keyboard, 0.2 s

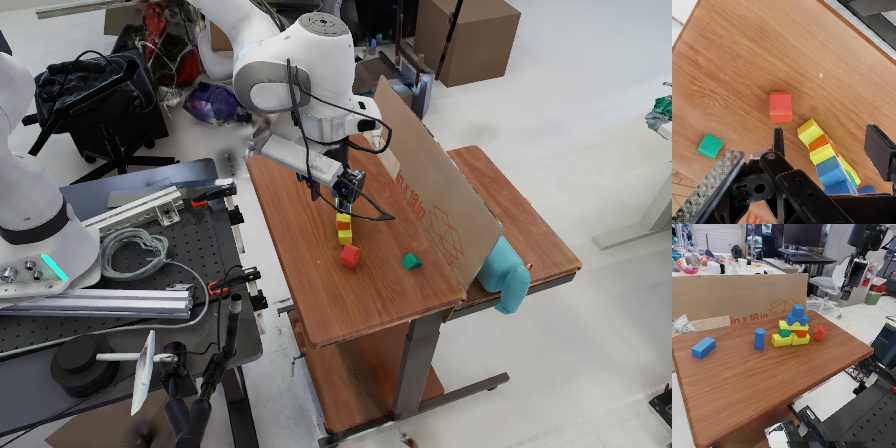R -16 645 657, 1 100 0, -83 1 55, 60. Camera 837, 0 73 68, 100 1 0

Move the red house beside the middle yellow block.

> x1
